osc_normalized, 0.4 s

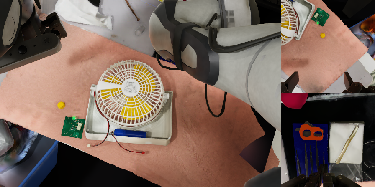R 599 36 23, -1 -1 -100, -14 -99 1, 4. L 419 344 145, 1 0 -100, -68 73 -1, 88. Camera 153 48 867, 34 8 -94, 32 -95 4

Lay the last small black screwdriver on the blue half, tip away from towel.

[0.000, -0.002, 0.002, 0.001, 0.002, 0.003, 1.00, 0.000, 0.000, 0.000, 0.000, -0.002, 0.003, -1.00]
